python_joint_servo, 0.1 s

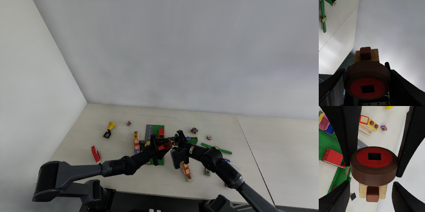R joints 41 61 -53 9 36 -89, 226 -70 303, 54 55 -63, 58 30 76, 50. L joints -64 76 -40 -35 -23 -93, 217 -33 299, 58 -79 -20, 50 15 85, 51. Camera -93 -7 906, 69 4 -72, 10 -99 3
right.servo_j([0.721, 1.064, -0.920, 0.156, 0.635, -1.558])
right.gripper.move(0.050)
left.servo_j([-1.116, 1.322, -0.701, -0.610, -0.403, -1.626])
left.gripper.move(0.051)

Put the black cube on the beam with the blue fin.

right.servo_j([0.726, 1.085, -0.909, 0.158, 0.597, -1.559])
left.gripper.move(0.010)
